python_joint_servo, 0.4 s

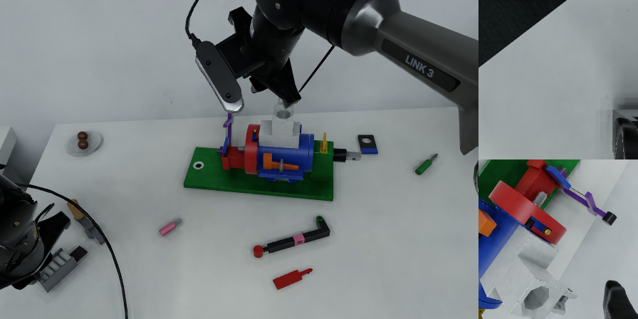R joints 39 127 -126 -12 61 -83, 478 17 209, 53 18 -83, 69 48 54, 19. L joints -3 94 -37 33 32 -85, 266 343 43, 18 31 -93, 82 -58 -3, 4. Camera -12 20 547, 69 4 -72, 0 -100 -5
right.servo_j([0.673, 2.219, -2.191, -0.217, 1.070, -1.446])
right.gripper.move(0.019)
left.servo_j([-0.053, 1.634, -0.649, 0.568, 0.561, -1.481])
left.gripper.move(0.004)

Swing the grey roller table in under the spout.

right.servo_j([1.056, 2.292, -1.919, -0.956, 1.100, -0.964])
right.gripper.move(0.020)
left.servo_j([-0.052, 1.560, -0.697, 0.484, 0.661, -1.368])
left.gripper.move(0.000)
